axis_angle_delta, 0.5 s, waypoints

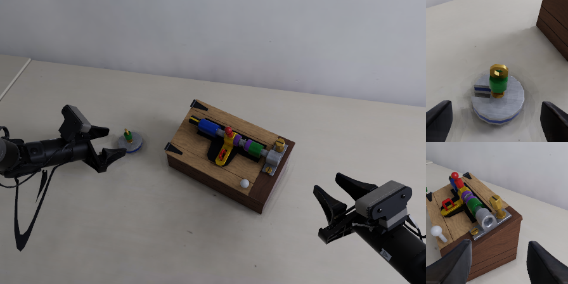R 334 -215 175, 74 63 -24, 65 -76 0, 46. L 434 277 48, 68 -53 -50, -61 -79 1, 77. Camera 9 -63 697, 59 12 -80, 20 -98 0

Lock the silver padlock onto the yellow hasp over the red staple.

right position: 0.0 0.0 0.0; gripper: 4.4
left position: 0.1 -0.1 -1.0; rotation: 0.18 0.62 -0.77 0.7; gripper: 7.8
